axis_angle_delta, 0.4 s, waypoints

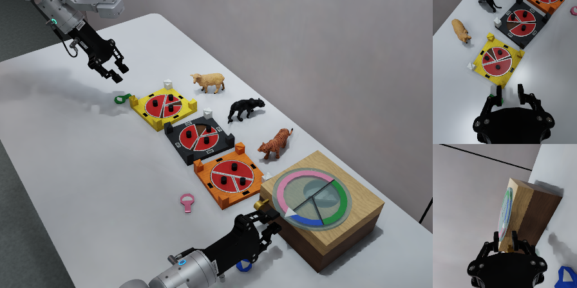R 531 -220 92, 100 4 -1, 0 -27 -96, 24. L 502 289 121, 41 -45 -80, -77 -63 -4, 29. Camera 203 -529 717, 41 58 -70, 82 -57 0

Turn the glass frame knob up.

right position: 0.4 -0.3 0.2; rotation: 1.00 0.00 -0.05 15.9; gripper: 2.4
left position: 0.0 0.0 0.0; gripper: 3.0
